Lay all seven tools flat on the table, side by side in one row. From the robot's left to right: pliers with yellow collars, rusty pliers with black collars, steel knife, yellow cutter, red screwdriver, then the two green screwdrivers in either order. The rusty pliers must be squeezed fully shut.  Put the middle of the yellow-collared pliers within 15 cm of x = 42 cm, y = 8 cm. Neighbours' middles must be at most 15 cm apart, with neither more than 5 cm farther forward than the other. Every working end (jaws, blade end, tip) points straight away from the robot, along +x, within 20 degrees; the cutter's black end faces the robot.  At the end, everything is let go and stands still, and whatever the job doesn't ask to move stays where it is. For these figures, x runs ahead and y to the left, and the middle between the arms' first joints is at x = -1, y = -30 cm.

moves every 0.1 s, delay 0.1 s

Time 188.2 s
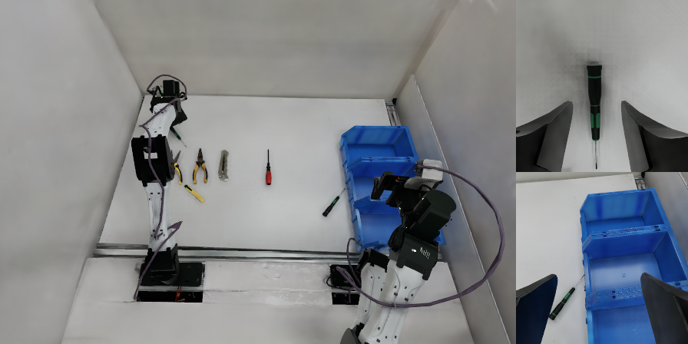C561 R600676348512523597599501488089 L415737443460579547578503563054

R500496501 L496513502
R499496501 L496516501
R499496501 L496519500
R500496501 L496521499
R500496501 L497521499
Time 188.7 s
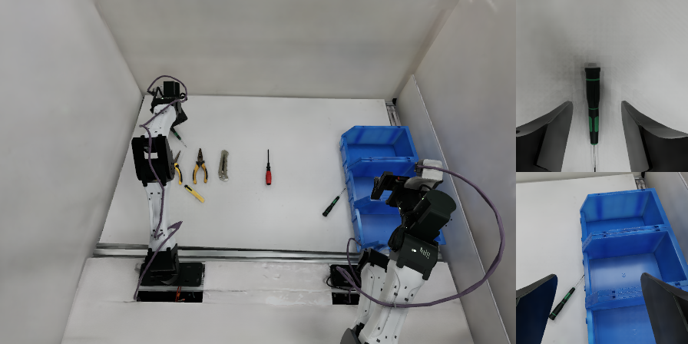C561 R600676348512523597599501488089 L415738444460578548578502563054

R500496501 L496522499
R499496501 L496521499
R499496501 L497520498
R499496501 L497520497
R499496501 L497520495
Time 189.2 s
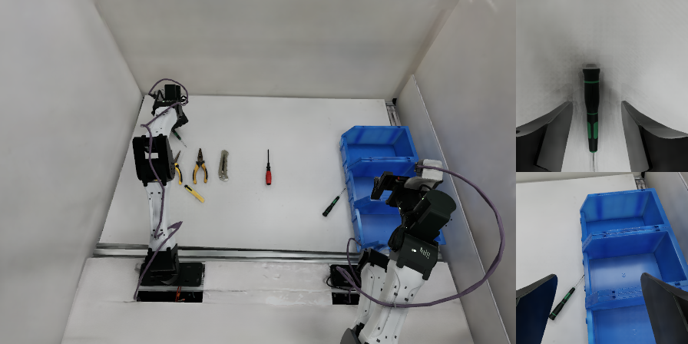C561 R600676348512523597599501488089 L415742443460578547578502563054

R500496501 L497517495
R500496501 L500500500
R500496501 L500500500500500500500
R499496501
R499496501
